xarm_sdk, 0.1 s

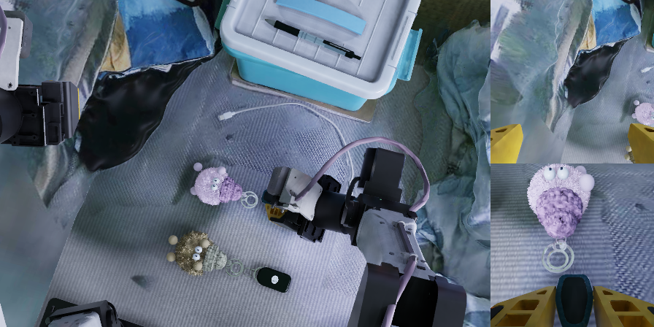R 282 -17 25, 4 82 -57, 100 -4 2, 24. L 255 285 318, 47 13 -87, 25 -97 0, 74. Camera 114 -18 954, 22 7 -97, 30 -96 0
right.set_servo_cartesian([281.6, -17.2, 25.1, 178.3, -55.2, 89.2])
right.set_gripper_position(219)
left.set_servo_cartesian([254.7, 284.8, 318.2, -179.8, -29.2, 14.6])
left.set_gripper_position(670)

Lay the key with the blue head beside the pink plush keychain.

right.set_servo_cartesian([268.6, -12.2, 15.5, 182.7, -58.6, 87.5])
right.set_gripper_position(126)
left.set_servo_cartesian([254.8, 284.8, 318.1, -179.8, -29.3, 14.6])
left.set_gripper_position(669)
